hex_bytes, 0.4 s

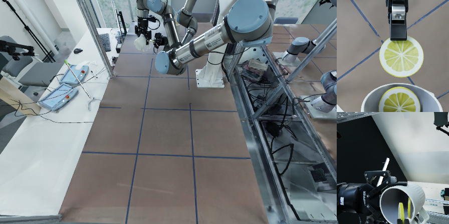R -127 647 1148, -55 -43 -72, -26 90 -33, 5. L -193 612 1061, -12 98 -16, 79 0 -61, 81. Camera 1024, 0 83 56, 100 0 0

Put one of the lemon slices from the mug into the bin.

7FD7F37D9800800800FF57E780080680083680A3CF
